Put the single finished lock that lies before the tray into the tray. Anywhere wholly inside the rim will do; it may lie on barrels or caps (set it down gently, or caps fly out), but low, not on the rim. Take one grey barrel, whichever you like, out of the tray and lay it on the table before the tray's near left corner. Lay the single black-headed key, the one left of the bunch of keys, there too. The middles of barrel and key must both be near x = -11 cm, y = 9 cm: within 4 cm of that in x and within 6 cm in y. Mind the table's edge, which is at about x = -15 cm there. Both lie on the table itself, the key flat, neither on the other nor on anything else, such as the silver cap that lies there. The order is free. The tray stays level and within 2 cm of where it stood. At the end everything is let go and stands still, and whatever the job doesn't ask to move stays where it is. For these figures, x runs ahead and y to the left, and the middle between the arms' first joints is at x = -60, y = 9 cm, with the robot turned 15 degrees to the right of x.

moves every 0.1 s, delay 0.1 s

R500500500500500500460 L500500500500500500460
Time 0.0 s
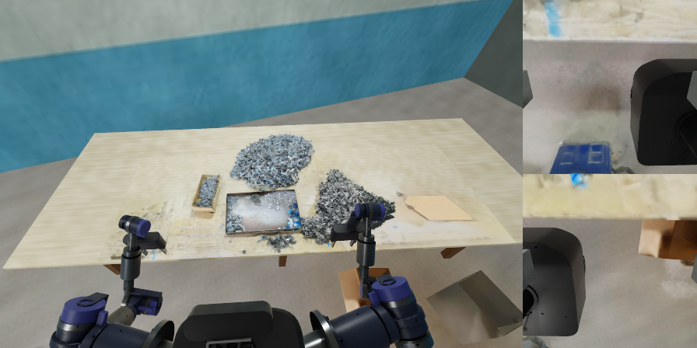C549 R602788380500600499600500504090e612771322 L368784373502600503600497504090e363771315

R501502500500501500460 L501502500500500500460
R500502500500501500460 L502502500500500500475
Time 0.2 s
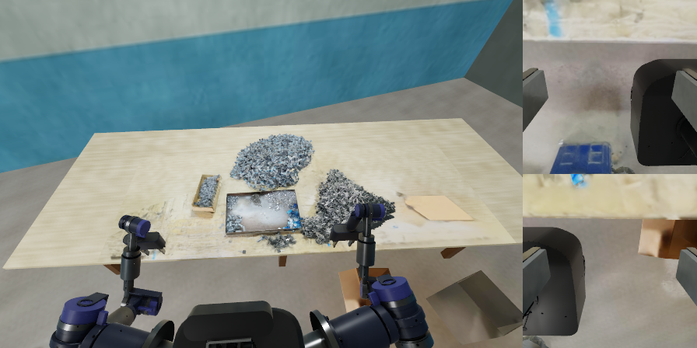C549 R602788380500600499600500504063e612771322 L368784373502600503600497504063e363771315

R500501500500500500472 L501501500500500500493
R500501499500500500487
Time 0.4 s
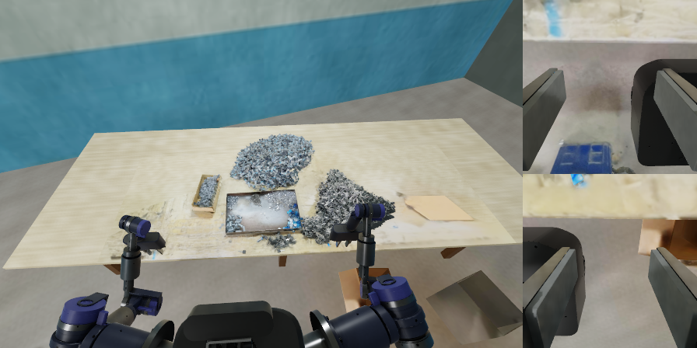C549 R602788380500600499600500504036e612771322 L368784373502600503600498504050e363771315

hold
hold
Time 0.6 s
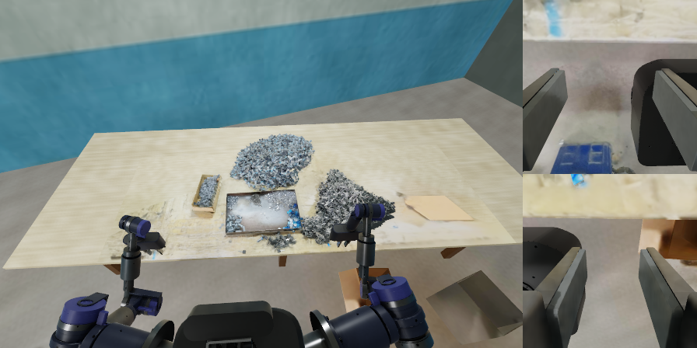C549 R602788380500600499600500504029e612771322 L368784373502600503600498504049e363771315

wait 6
R498501502500499501500e499500501
R491503506499495501500e494500504
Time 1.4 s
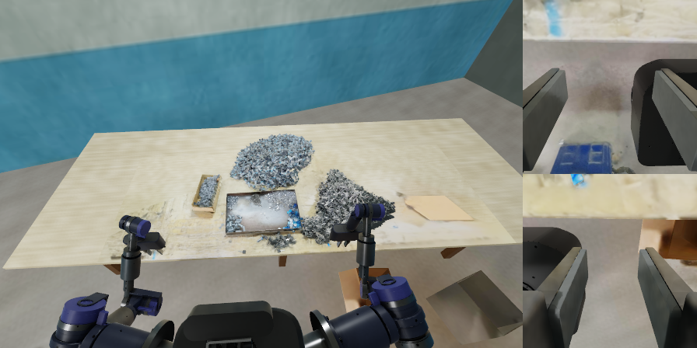C549 R602788380500600499600500504028e612771322 L367784373502600503600498504049e363771315

R481505510499489502500e488499507
R471507515500483503500e483499509
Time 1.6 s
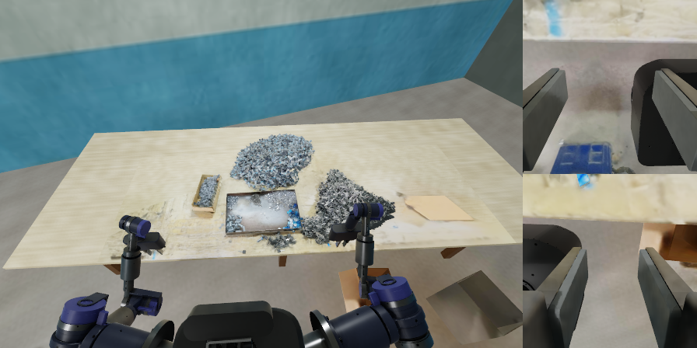C549 R600790381499600498600501510028e611771322 L367784373502600503600498504049e363771315

R462508518500479504500e478498512
R453509520499475505500e473496515
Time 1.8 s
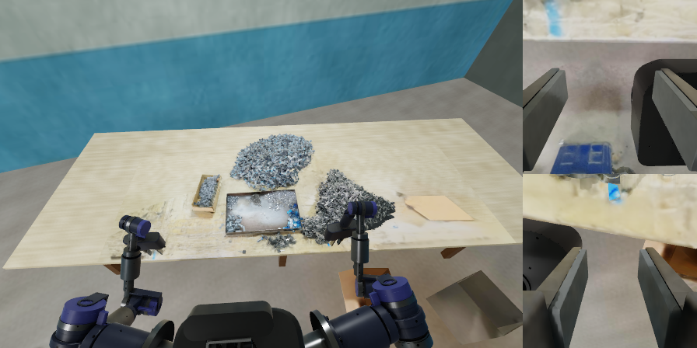C549 R593791385497600497597503524028e607771324 L367784373502600503600498504049e363771315

R446509522500471505500e470495517
R440509523500469504500e467493518
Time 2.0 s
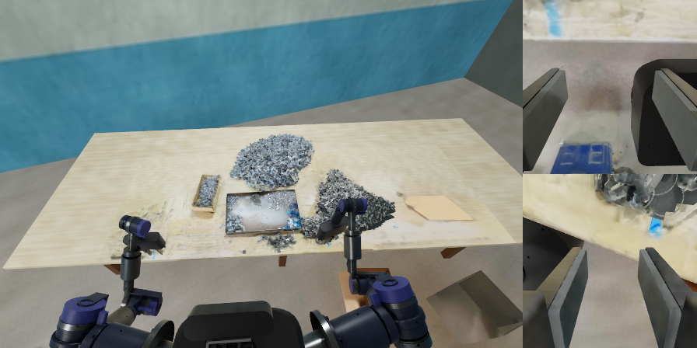C549 R585793388495600496592506538028e602770327 L367784373502600503600498504049e363771315

R435507522501466504500e464490519
R430505520502464504500e462489518
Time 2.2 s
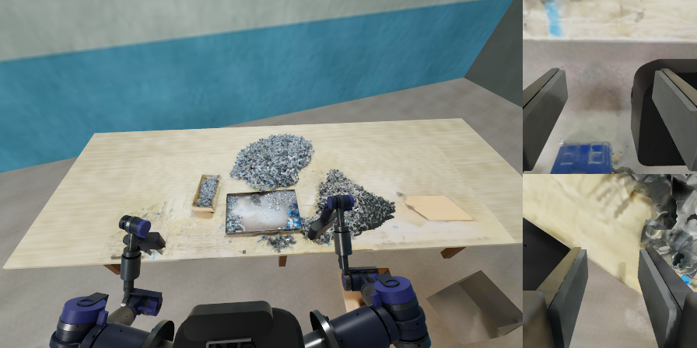C549 R569795393492600494576510565028e593768331 L368784373502600503600498504049e363771315

R428503518502463503500e461486517
R428502515503463502500e461484517
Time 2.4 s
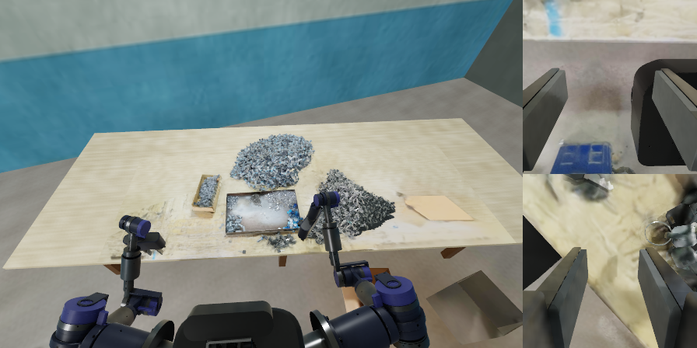C549 R554797397491599493554511583028e585766334 L368784373502600503600498504049e363771315

R430500513504463502500e463483515
R433499510504463501500e464482514
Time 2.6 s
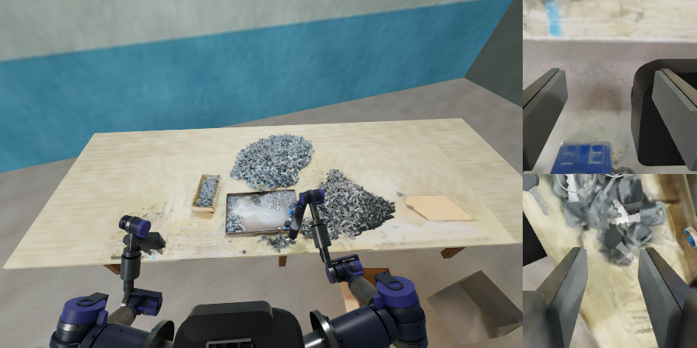C549 R538797399492599493528509596028e577762337 L368784373502600503600498504049e363771315

R438498507504465499500e466481512
R443497505504468499500e468481510
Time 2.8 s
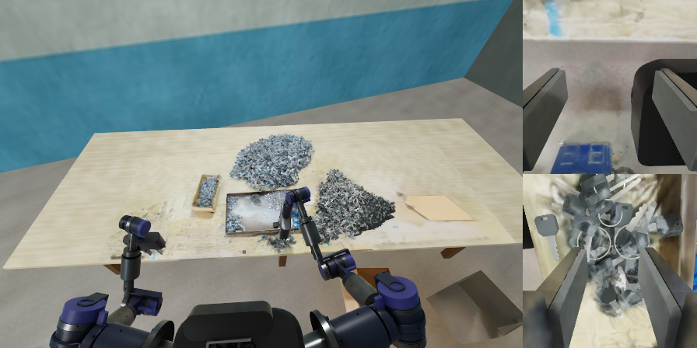C549 R524797401493600494500506600028e569759340 L368784373502600503600498504049e363771315

R449496504504470499500e471482508
R457497502504473498500e475483507
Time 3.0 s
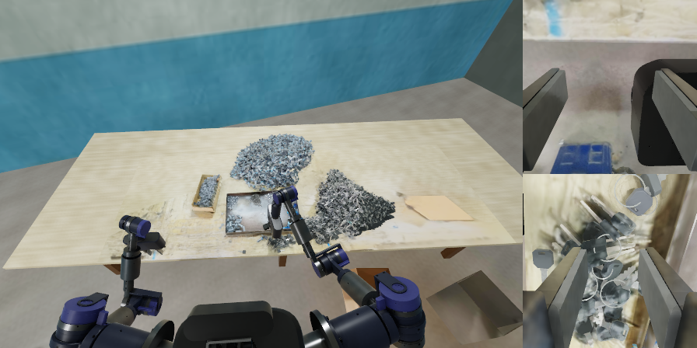C549 R513797401495600495476503597028e562755342 L367784373502600503600498504049e363771315

R464496501503478498500e478485505
R472497501503482498500e482487504
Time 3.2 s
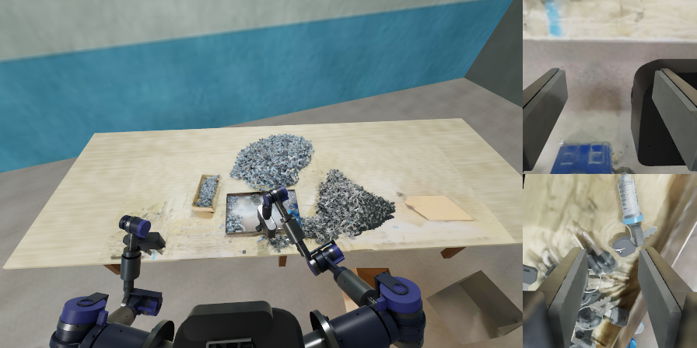C549 R506796401497600497461502592028e558752342 L367784373502600503600498504049e363771315

R480497501502487498500e488491503
R489498500501493499500e493494502
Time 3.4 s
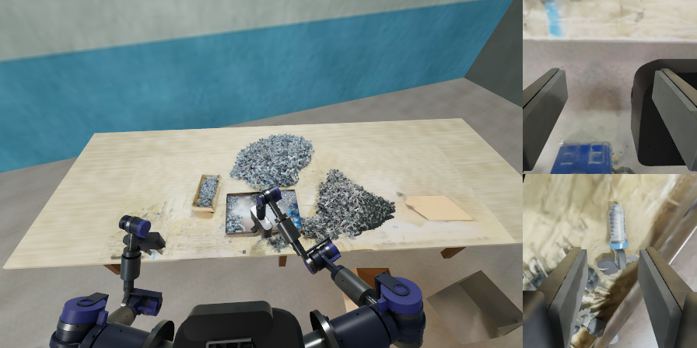C549 R499796401499600499448500586028e555750343 L367784373502600503600498504049e363771315

R496499500e498498500
hold
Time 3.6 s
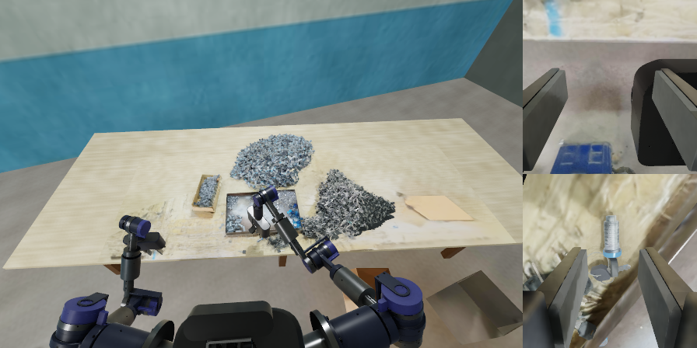C549 R497795401500600499443500582028e553748343 L367784373502600503600498504049e363771315

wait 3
R500510500e501503498
R500530499e505510493
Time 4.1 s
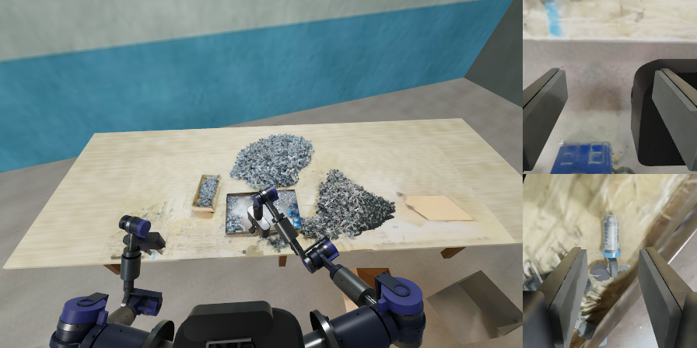C549 R496796401500600500443500582028e553748343 L367784373502600503600498504049e363771315

R500533498501500500500e507512492
R501517498e504507495
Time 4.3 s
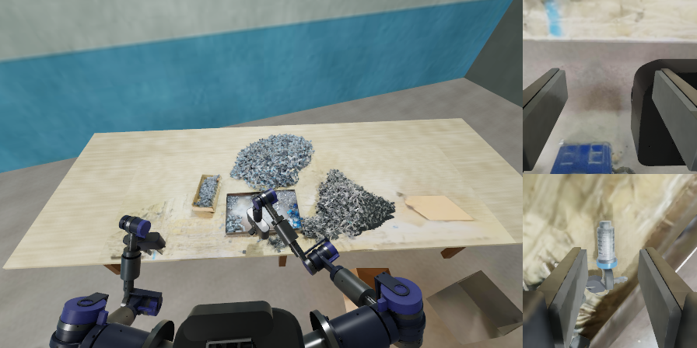C549 R495802401500600501442499582028e553750342 L367784373502600503600498504049e363771315

R501504499
hold
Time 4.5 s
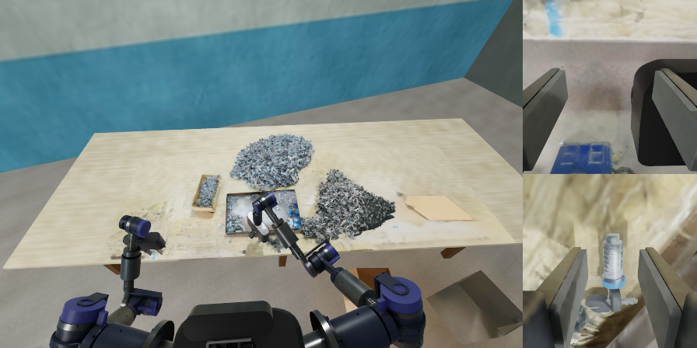C549 R495806400500600500442499582028e554752341 L367784373502600503600498504049e363771315

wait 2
R503502502
R506505505
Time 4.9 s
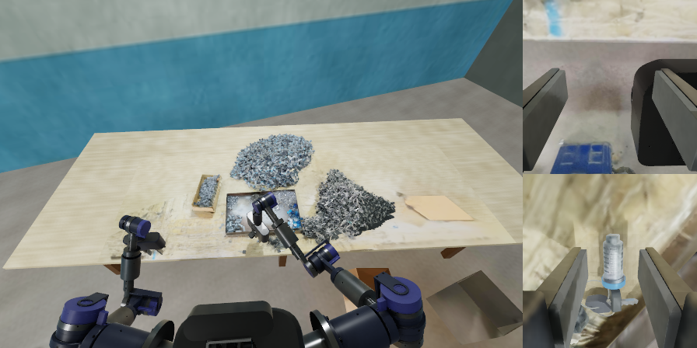C549 R496806400500600501442499582028e554752341 L367784373502600503600498504049e363771315

R504509504
R501512501
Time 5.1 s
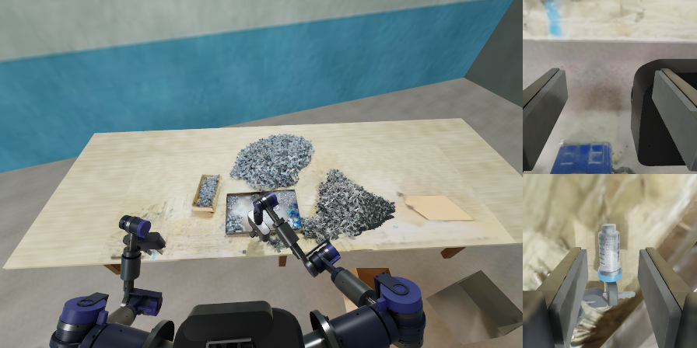C549 R496806401500600501442499582028e555752341 L367784373502600503600498504049e363771315

R500510499
R500506499
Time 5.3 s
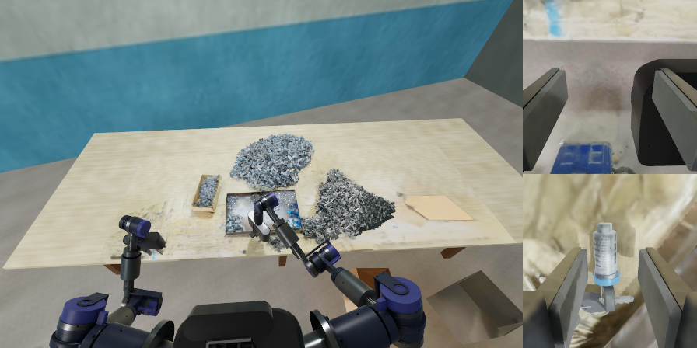C549 R497808402499600501443498582028e555752341 L367784373502600503600498504049e363771315

R500503500499501500495
R500501500500501500495
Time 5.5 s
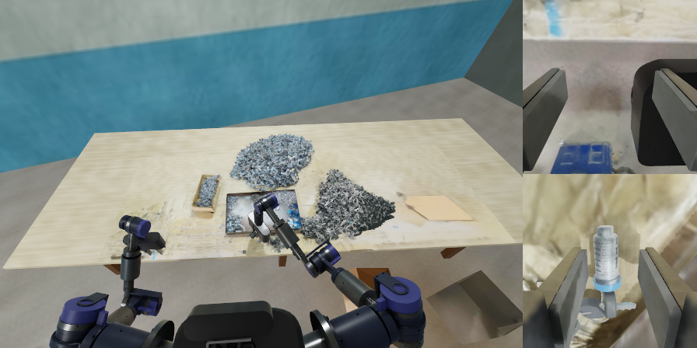C549 R497810402500600501443499582027e555753340 L367784373502600503600498504049e363771315

R500500500500500500493
R501500500500500500493
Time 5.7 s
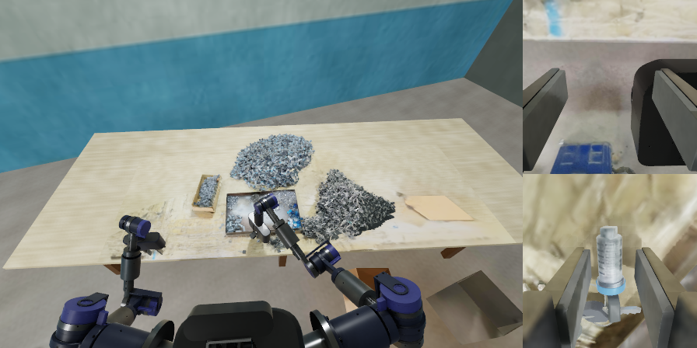C549 R497810402500600501443499582025e555753340 L367784373502600503600498504049e363771315

R500500500500500500493
R500500500500500500493
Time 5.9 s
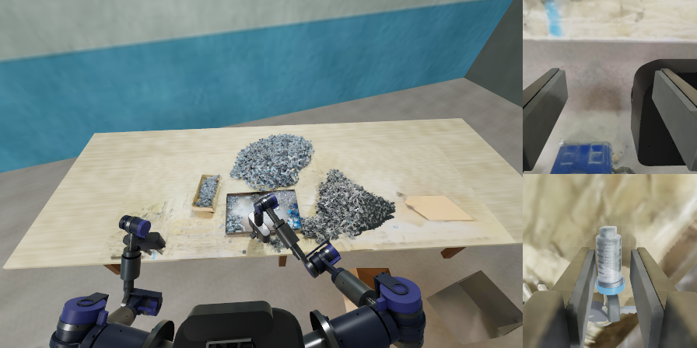C549 R497810402500600501443499582019e555753340 L367784373502600503600498504049e363771315

R500499500500500500493
R500500500500500500494
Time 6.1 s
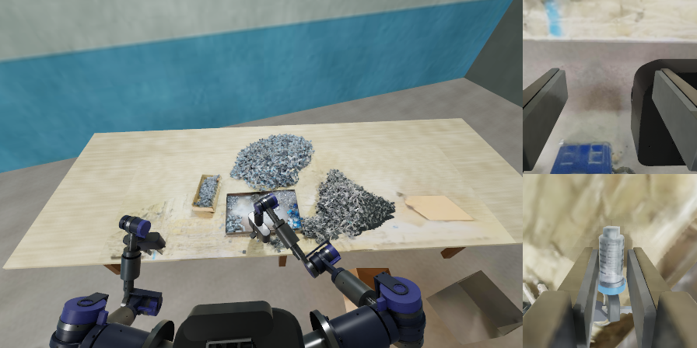C549 R497810402500600501443499582015e555753340 L367784373502600503600498504049e363771315

R500500500500500500495
R500500500500500500495
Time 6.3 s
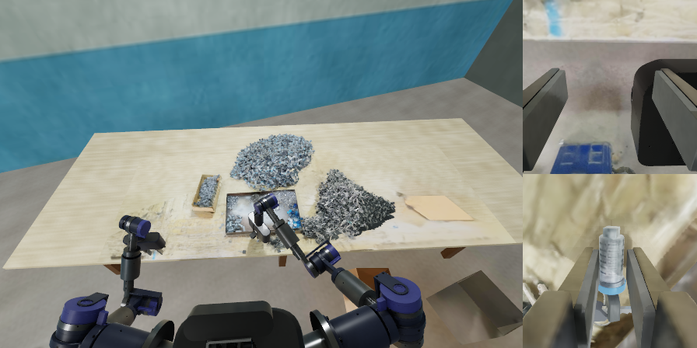C549 R497810402500600501443499582015e555753340 L367784373502600503600498504049e363771315

R500494500500500500507
R500488500
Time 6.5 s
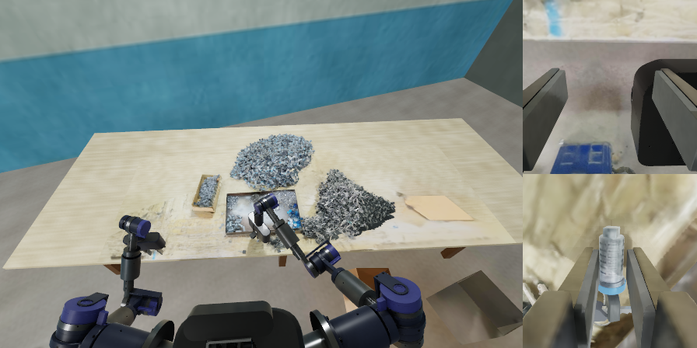C549 R497810402500600501443499582015e555753340 L367784373502600503600498504049e363771315

R500486500
R500486501
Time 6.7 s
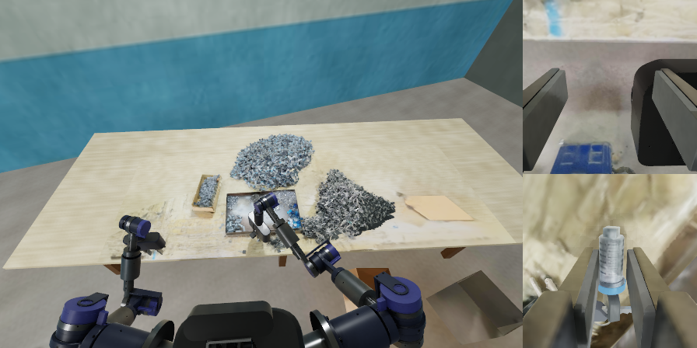C549 R497808401500600500443500582015e555752341 L367784373502600503600498504049e363771315

R500491501
R500491500
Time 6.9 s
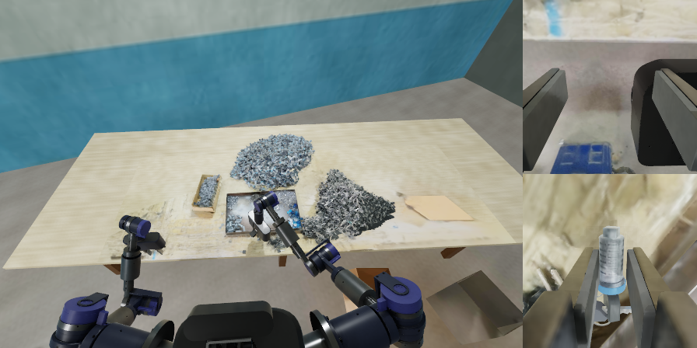C549 R497805401500600500443500582015e555751341 L367784373502600503600498504049e363771315

R500488500
R499486500
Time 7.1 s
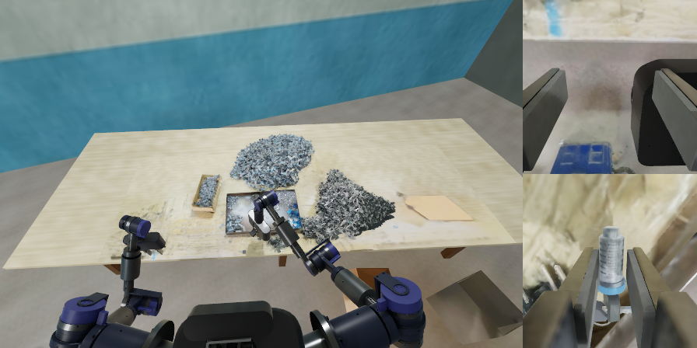C549 R497803401500600500443500582015e555751342 L367784373502600503600498504049e363771315

R499486500
R500491500e503496506
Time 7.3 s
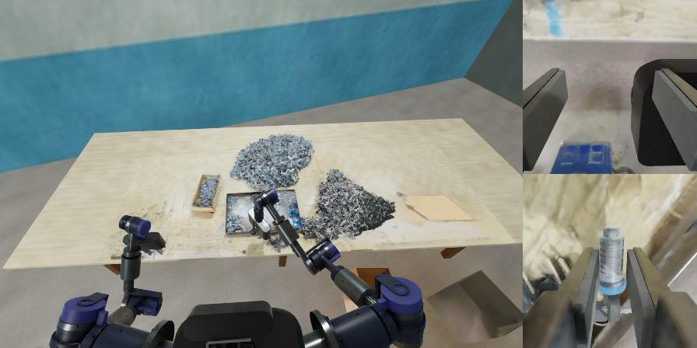C549 R497800402500600501443500582015e555750343 L367784373502600503600498504049e363771315

R500497500e504498504
hold
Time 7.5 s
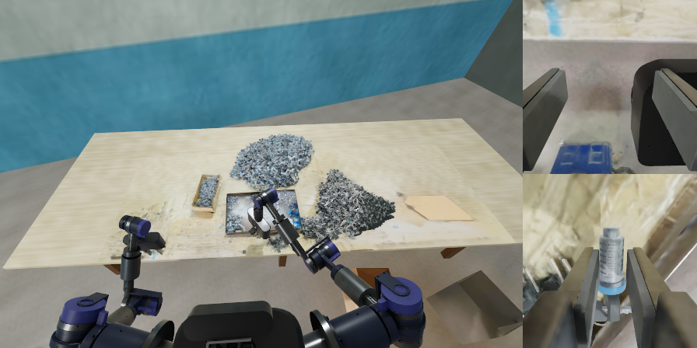C549 R497798401499600500443500582015e555749344 L367784373502600503600498504049e363771315

hold
hold
